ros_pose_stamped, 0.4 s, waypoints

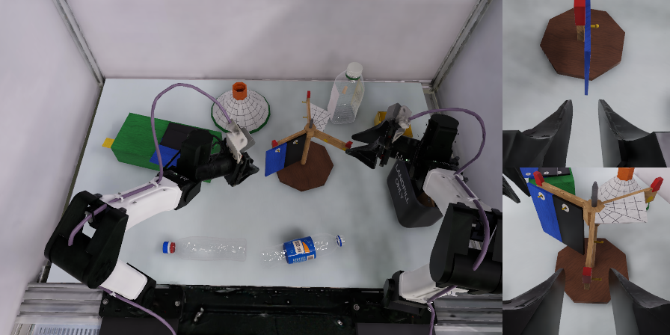R 357 -213 206, 42 90 -11, 91 -42 1, 45. L 327 40 150, 47 -82 -33, -86 -50 1, 22. Camera -180 27 983, 51 2 -86, 2 -100 -1
right_pose: {position: {x: 0.3566, y: -0.2129, z: 0.2058}, orientation: {x: -0.626, y: -0.403, z: -0.565, w: 0.355}}
right_gripper: {position: 0.0452}
left_pose: {position: {x: 0.3270, y: 0.0395, z: 0.1503}, orientation: {x: 0.708, y: -0.405, z: 0.500, w: 0.290}}
left_gripper: {position: 0.0221}

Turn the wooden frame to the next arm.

right_pose: {position: {x: 0.3393, y: -0.2521, z: 0.1982}, orientation: {x: -0.741, y: -0.294, z: -0.543, w: 0.265}}
right_gripper: {position: 0.0294}
left_pose: {position: {x: 0.3202, y: 0.0917, z: 0.1291}, orientation: {x: 0.679, y: -0.481, z: 0.552, w: 0.049}}
left_gripper: {position: 0.0286}
